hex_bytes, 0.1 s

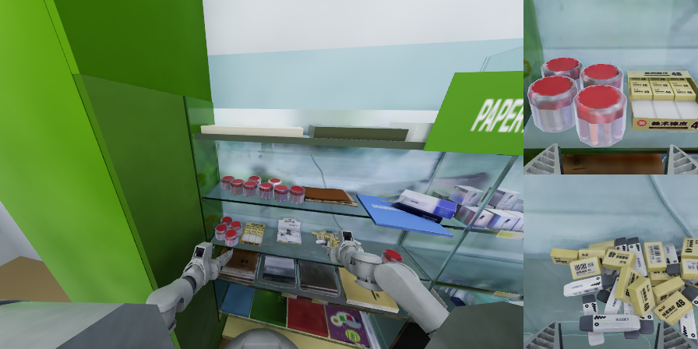R 369 602 553, 17 62 77, 98 -4 -19, 72. L -172 574 509, 18 42 89, 98 0 -19, 79. Base. Camera 675, 1 36 93, 100 -2 0

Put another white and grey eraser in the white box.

7EA81B8267F77F380E63C800800800800800800589800800800
